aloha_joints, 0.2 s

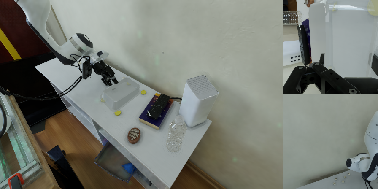R joints 47 62 -29 -109 -36 131 56, 508 -30 52, -1 -85 -52, -3 52 -85, 78. Camera 191 -573 577, 50 51 -70, 70 -72 -3
[0.816, 1.075, -0.512, -1.895, -0.628, 2.287, 0.984, 0.89]

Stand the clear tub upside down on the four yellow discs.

[0.838, 1.087, -0.542, -1.882, -0.643, 2.249, 1.006, 0.43]
